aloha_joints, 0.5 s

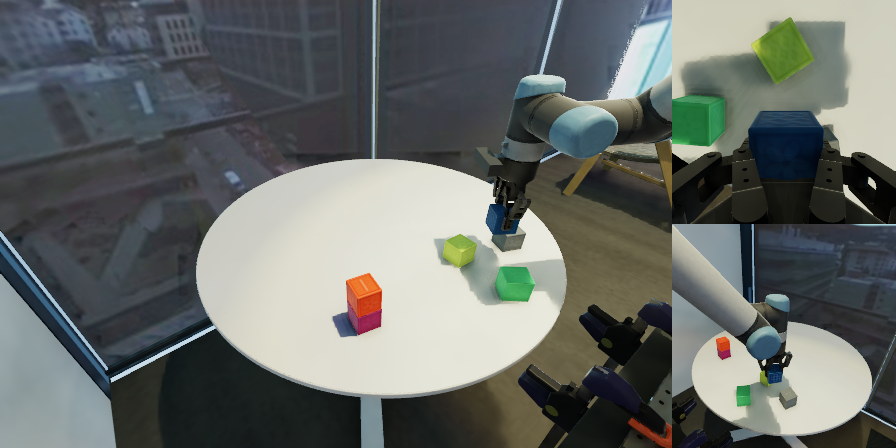R joints -209 -69 118 -139 -90 -82, 510 -130 123, 0 0 -100, 80 -60 0, 41. Camera 194 535 569, 69 -44 -57, -57 -82 -5
[-3.650, -1.210, 2.059, -2.420, -1.574, -1.438, 0.48]

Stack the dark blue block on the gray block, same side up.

[-3.762, -1.106, 1.982, -2.445, -1.572, -1.767, 0.01]
